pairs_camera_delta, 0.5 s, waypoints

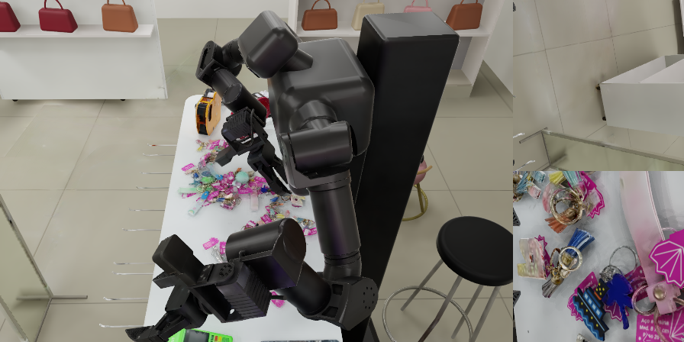R 93 48 1359, 59 68 43, 22 -65 73, 50. L -218 256 842, -79 29 54, 27 -63 73, 103. Camera 989, 1 -75 -66

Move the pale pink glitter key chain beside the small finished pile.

R: position x=-39 y=-1 z=-39 rotation rx=+1.7 ry=-6.1 rz=+7.5 grip=+53
